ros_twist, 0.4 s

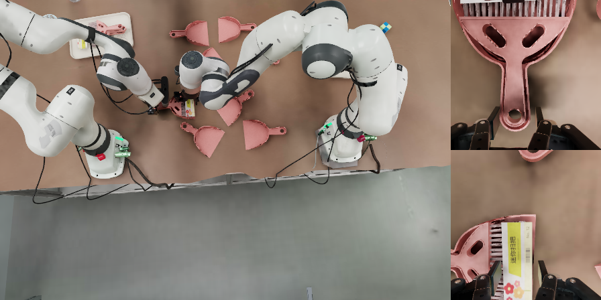R 170 146 32, -1 15 -99, 5 -99 -15, 51. L 167 306 17, 0 -1 -100, -100 0 0, 48. Camera -315 8 1161, 22 -1 -98, -7 -100 -1

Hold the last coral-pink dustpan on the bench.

right_twist: {linear: {x: -0.001, y: 0.001, z: 0.000}, angular: {x: 0.00, y: 0.00, z: 0.00}}
right_gripper: {position: 0.051}
left_twist: {linear: {x: 0.002, y: 0.000, z: 0.001}, angular: {x: 0.00, y: 0.00, z: 0.00}}
left_gripper: {position: 0.048}
